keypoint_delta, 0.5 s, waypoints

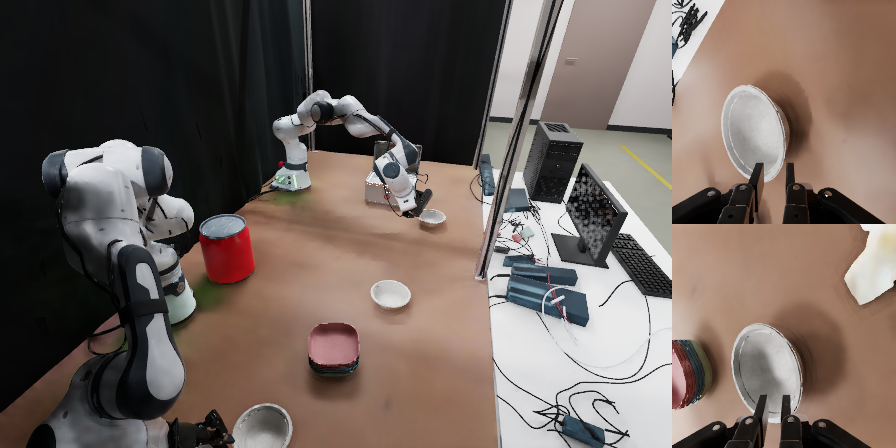R -231 767 396, 45 78 44, -56 62 -55, 15. L 370 777 1393, 46 77 44, -57 63 -53, 21. Camera 875, 0 51 86, 100 0 0

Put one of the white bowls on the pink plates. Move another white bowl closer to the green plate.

R490521490503499497508494503 L504511500500502498505495503
